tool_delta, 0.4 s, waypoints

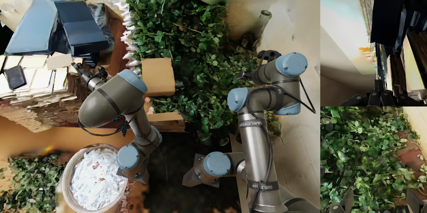R 432 661 502, 11 87 48, 97 2 -25, 87. L -478 715 653, -73 -5 68, -10 99 -3, 1. Camera 1098, 0 88 48, 100 0 0

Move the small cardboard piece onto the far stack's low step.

R500500500500500500501 L514505512497530494499
